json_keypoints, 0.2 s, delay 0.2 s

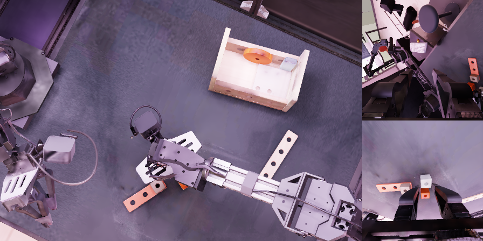R -14 13 41, 4 -5 -100, 86 -51 6, 28. L -216 172 272, -42 -67 -61, 60 29 -74, 35. Camera -109 -52 1212, 16 8 -98, 43 -91 0
{"right": {"points": [-17.9, 18.7, 160.8, -34.0, 25.2, 39.7, 6.7, 0.7, 42.3]}, "left": {"points": [-165.1, 252.5, 345.0, -199.6, 179.9, 251.9, -232.4, 163.8, 292.7]}}

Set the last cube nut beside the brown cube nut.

{"right": {"points": [-20.3, 16.6, 149.1, -31.4, 19.1, 28.3, 0.1, 0.4, 30.6]}, "left": {"points": [-165.1, 252.5, 345.0, -199.7, 179.8, 252.0, -232.3, 163.8, 292.5]}}
